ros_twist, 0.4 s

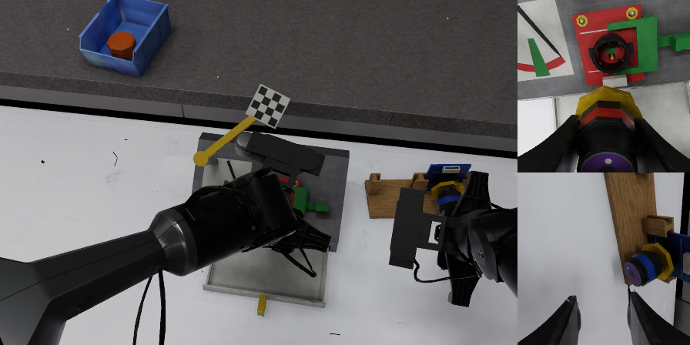R 419 -232 108, 53 1 -85, 85 -2 53, 31. L 384 10 125, 47 5 -88, -15 -98 -13, 34. Camera 18 -46 758, 57 10 -81, 18 -98 0

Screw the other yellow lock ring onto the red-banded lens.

right_twist: {linear: {x: 0.000, y: -0.002, z: -0.002}, angular: {x: -0.01, y: -0.01, z: 0.00}}
right_gripper: {position: 0.030}
left_twist: {linear: {x: 0.008, y: 0.003, z: -0.018}, angular: {x: 0.01, y: 0.02, z: 0.01}}
left_gripper: {position: 0.000}
